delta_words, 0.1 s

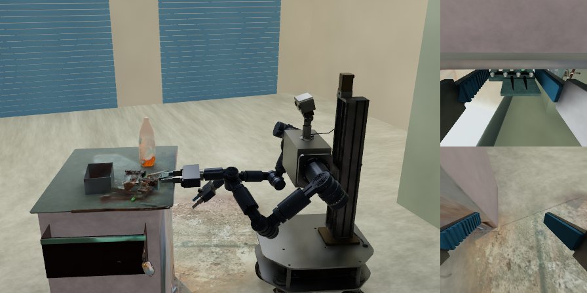R -163 1270 2439, -75 66 -6, -4 4 100, 92. L -250 800 1780, -100 4 -8, 8 0 -100, 65. Base. Camera 820, 0 34 94, 100 0 0

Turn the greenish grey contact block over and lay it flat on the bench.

R right 0 tipaway 0 L down 2 tipaway 0 close 41 B500500500
